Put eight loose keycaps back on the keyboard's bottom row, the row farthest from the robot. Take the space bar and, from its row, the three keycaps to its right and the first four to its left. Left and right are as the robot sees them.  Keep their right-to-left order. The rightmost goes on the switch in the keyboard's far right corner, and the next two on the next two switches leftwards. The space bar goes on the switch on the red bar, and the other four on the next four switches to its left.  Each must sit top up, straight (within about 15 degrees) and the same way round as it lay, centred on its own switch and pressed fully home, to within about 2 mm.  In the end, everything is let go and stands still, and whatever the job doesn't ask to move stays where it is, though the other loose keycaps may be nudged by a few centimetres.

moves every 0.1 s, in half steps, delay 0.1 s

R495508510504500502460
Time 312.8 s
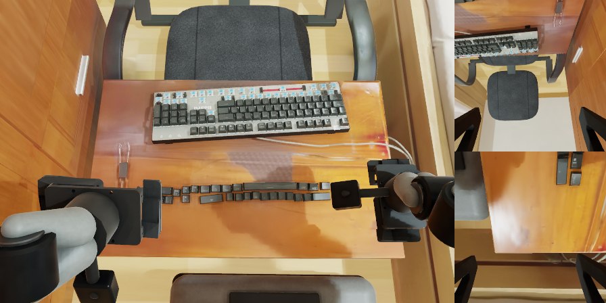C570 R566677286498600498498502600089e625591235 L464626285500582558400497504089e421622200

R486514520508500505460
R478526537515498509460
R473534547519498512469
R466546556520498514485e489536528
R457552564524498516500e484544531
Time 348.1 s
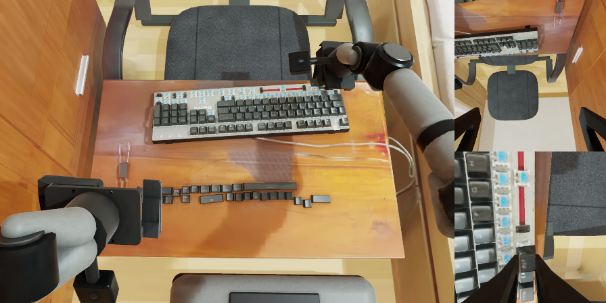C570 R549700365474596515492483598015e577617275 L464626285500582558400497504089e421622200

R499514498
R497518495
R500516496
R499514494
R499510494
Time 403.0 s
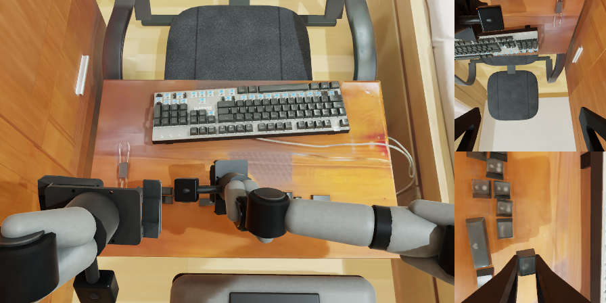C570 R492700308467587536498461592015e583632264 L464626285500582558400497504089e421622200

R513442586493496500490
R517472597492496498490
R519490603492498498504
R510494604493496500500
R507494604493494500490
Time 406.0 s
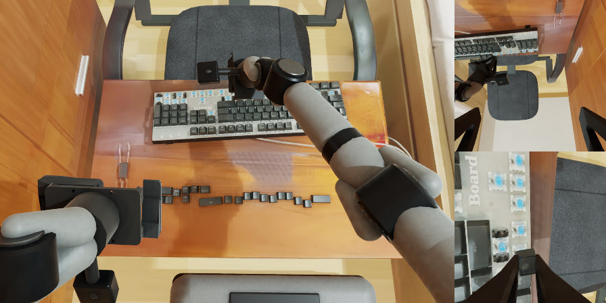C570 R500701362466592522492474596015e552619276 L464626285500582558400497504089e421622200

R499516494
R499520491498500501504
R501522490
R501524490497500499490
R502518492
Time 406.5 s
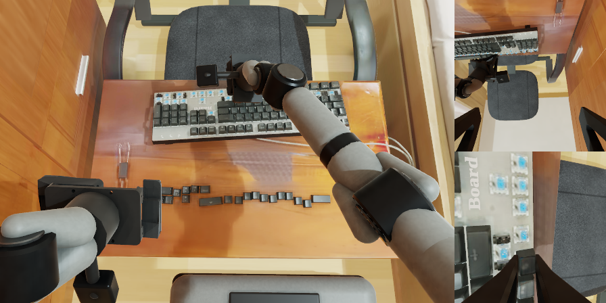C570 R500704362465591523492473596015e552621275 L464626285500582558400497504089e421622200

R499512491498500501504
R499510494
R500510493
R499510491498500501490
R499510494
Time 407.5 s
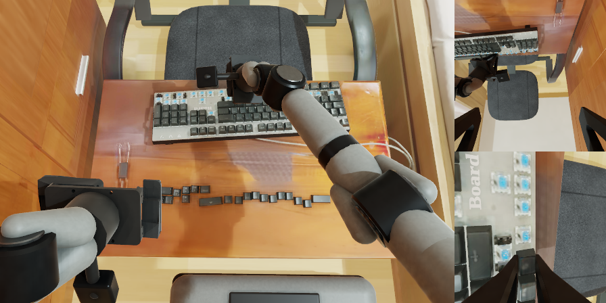C570 R500704362465591523491473596015e552622275 L464626285500582558400497504089e421622200

R500510493498502501504
R500510493
R502510492
R502512492497502499490
R501510494
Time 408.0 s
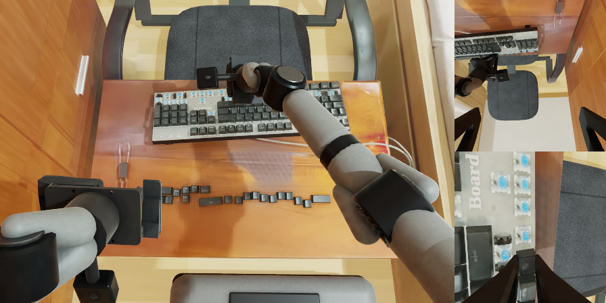C570 R500704362465591524492472596015e552622275 L464626285500582558400497504089e421622200

R500510493496502500504
R501504497497500499514
R499498503497500499509
R499486506497500499505
R497478502
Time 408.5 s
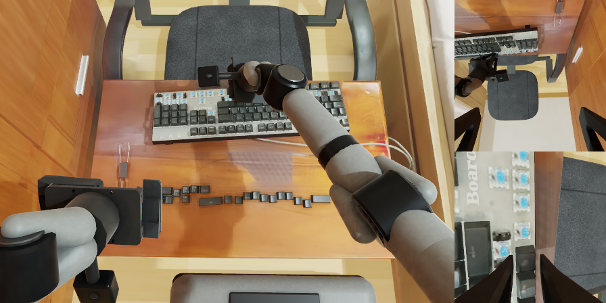C570 R501705362466592522492474596024e552622275 L464626285500582558400497504089e421622200

R493454500501500502500
R499436503
R508442479509506499500
R504458446512508500500e612498495
R490478410508504502500e610516489
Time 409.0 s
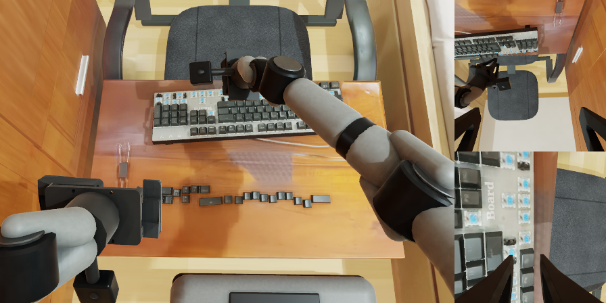C570 R496694356465591524492472596024e559614276 L464626285500582558400497504089e421622200

R491492405508504502500
R492502402507504500500
R488498404508504502500
R480492402508504502500
R480496402508504502500
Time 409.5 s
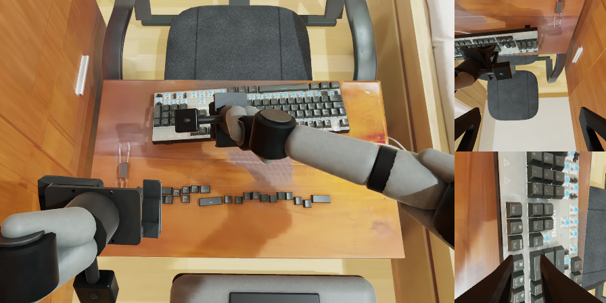C570 R491690332464587532494464593024e576619272 L464626285500582558400497504089e421622200

R478516403507502503500
R480534407507502503500
R490552426
R490556445
R493542469
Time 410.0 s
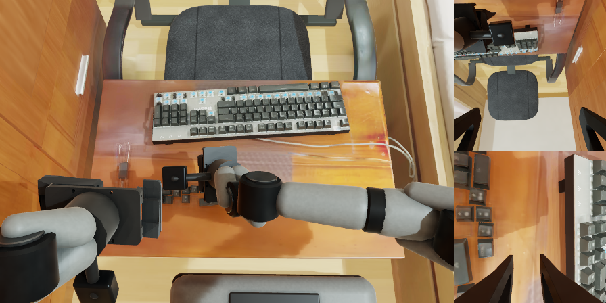C570 R486698310462585536496460591024e579628268 L464626285500582558400497504089e421622200

R493530481
R496518486
R497516488
R498510492
R499508494
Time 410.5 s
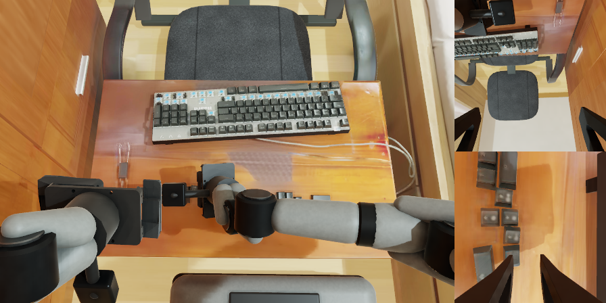C570 R485704305462585536497460591024e578633265 L464626285500582558400497504089e421622200

hold
hold
hold
hold
hold
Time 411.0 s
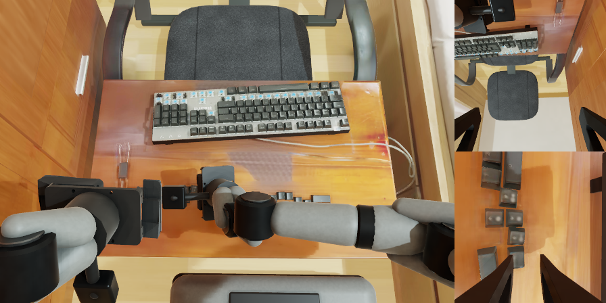C570 R485705305462585537497459591024e578634265 L464626285500582558400497504089e421622200

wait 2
R503504498
R504506495
R504512495
R502512496
R502512499
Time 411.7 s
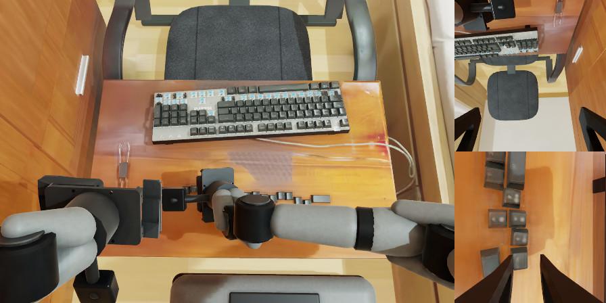C570 R485706304463585537497459591024e578635265 L464626285500582558400497504089e421622200

R500510500
R501510502
R499508498
R496508498
R497508499
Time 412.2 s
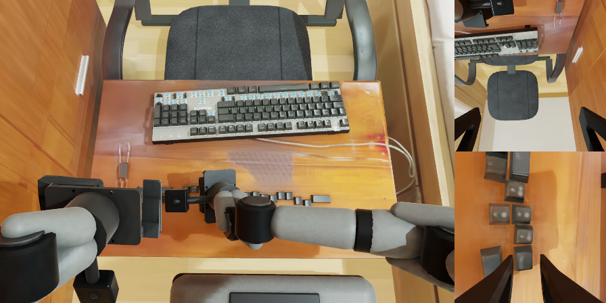C570 R486709304463585537497459591024e577636264 L464626285500582558400497504089e421622200

R497504499
hold
hold
hold
R499502498498502501485
R499500498498502501485
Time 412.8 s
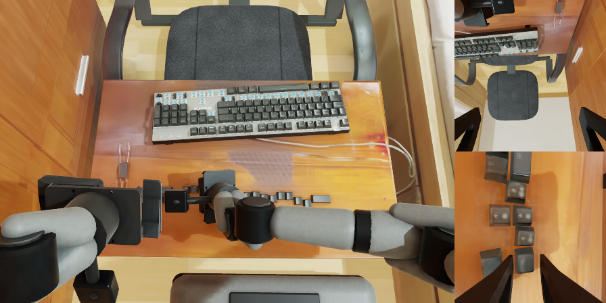C570 R485710304463585537497459591020e577636264 L464626285500582558400497504089e421622200

R500498500500500500494
R499500498498500501495
R503490501498500501494
R504482500
R510464508499500498504
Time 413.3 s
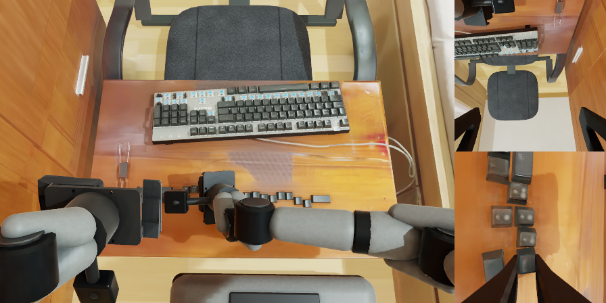C570 R485709304462585538497458591015e577635264 L464626285500582558400497504089e421622200

R513450513
R514432534494500499490
R512422547490498499490
R515430575493498500504
R516446587493498500500
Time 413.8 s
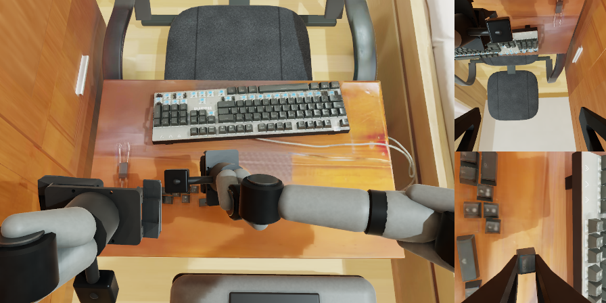C570 R487695312462586535496461592015e579627268 L464626285500582558400497504089e421622200

R521478595490498499500
R521494602490498499500
R512498600490498499500
R510496600493496500500
R508494601493496500500
